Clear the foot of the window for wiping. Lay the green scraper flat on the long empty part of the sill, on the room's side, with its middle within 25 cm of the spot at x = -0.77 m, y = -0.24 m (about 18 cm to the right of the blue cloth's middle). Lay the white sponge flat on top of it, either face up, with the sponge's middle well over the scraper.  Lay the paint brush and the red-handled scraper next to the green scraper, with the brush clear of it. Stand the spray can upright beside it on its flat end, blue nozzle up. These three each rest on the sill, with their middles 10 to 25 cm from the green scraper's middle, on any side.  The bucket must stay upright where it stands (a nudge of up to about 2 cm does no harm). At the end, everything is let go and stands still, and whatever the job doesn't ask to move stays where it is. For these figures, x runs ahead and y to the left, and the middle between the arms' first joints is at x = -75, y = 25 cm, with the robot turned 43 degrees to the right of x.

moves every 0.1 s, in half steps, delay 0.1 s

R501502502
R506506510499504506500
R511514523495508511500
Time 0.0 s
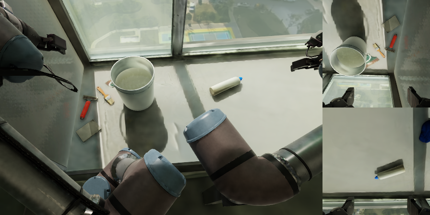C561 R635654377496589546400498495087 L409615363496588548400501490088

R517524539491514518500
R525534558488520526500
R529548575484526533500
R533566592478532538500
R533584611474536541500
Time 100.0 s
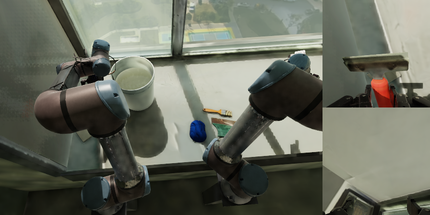C561 R684713413560572534431525568087 L402725389463585462593537492033

L616362345514462518490
L616368328514462520490
L620368303515458522490
L592400339512466517490
L587408328512466517490
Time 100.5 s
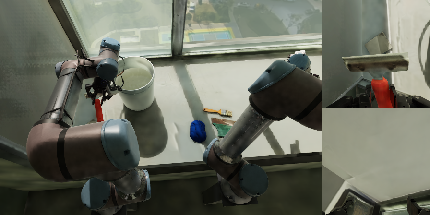C561 R684713413560572534431525568087 L418706367462584462589545512033

L579420326512466517490
L575426317514466520490
L569434317514466520490
L559448333512470517490
L546462359509474514490
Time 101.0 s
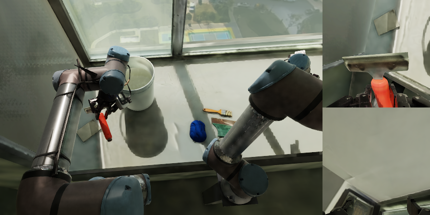C561 R684713413560572534431525568087 L431692338461583461579552532033

L532476394508480510490
L519486430504488507490
L510494459503492503490
L505498479
L502500490
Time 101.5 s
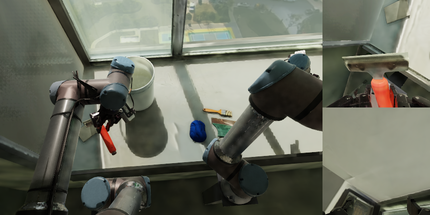C561 R684713413560572534431525568087 L435689326461583460574554540033

L501500494
L500502498
hold
L504502507
L514500526502498499490
L531500559507492498490
L554498600514488495490
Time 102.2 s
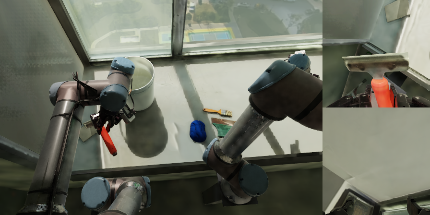C561 R684713413560572534431525568087 L436689326462583460574554541033

L581502643519480490490
L612508683524474487490
L644520720527468484490
L621518680520474486490
L649532699521470482490
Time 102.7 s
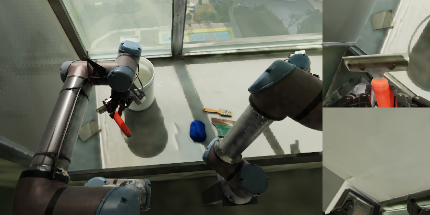C561 R684713413560572534431525568087 L448690347470589465571546554033

L682550717521468480490
L653544677516474483490
L692564701517468479490
L648552647512476484490
L693576672511470480490
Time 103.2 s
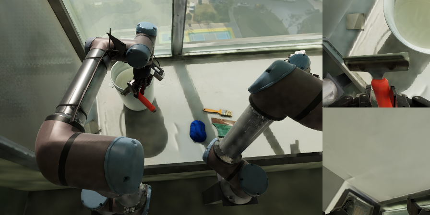C561 R684713413560572534431525568087 L474697379485594470564532570033

L650560629508478483490
L703588654509472480490
L660572615506478483490
L716602637505472479490
L669582603504478483490
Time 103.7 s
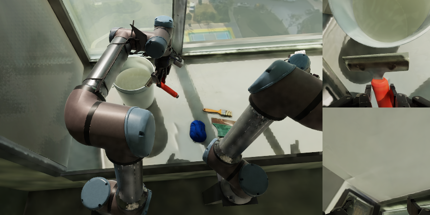C561 R684713413560572534431525568087 L500708399497596473557523579033

L723614616501472478490
L675592585500478482490
L725624591499474477490
L673598567498480483490
L720630568495476478490
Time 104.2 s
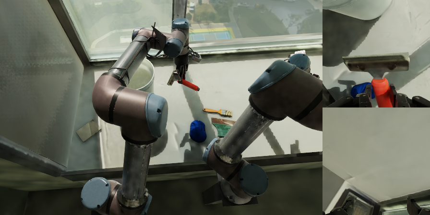C561 R684713413560572534431525568087 L530723414511596474548517586033

L670602547496482485490
L712630543493478480490
L740654529489474477490
L697628519490480481490
L713644506489478479490
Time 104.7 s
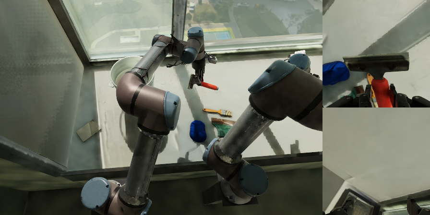C561 R684713413560572534431525568087 L557739421523594473540516590033

L710648491486480480490
L665618489489484485490
L662620477487484485490
L647612472487486485490
L631602468489488487490
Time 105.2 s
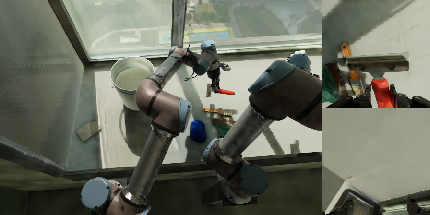C561 R684713413560572534431525568087 L587760420535589470532519593033

L604582472490490489490
L571558480494494492490
L542536488497496497490
L522520493
L511512497
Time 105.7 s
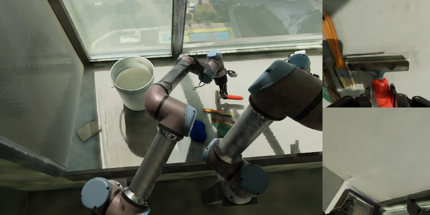C561 R684713413560572534431525568087 L600770417540586468529521593033

L507506498
L504504499
L502504499
hold
hold
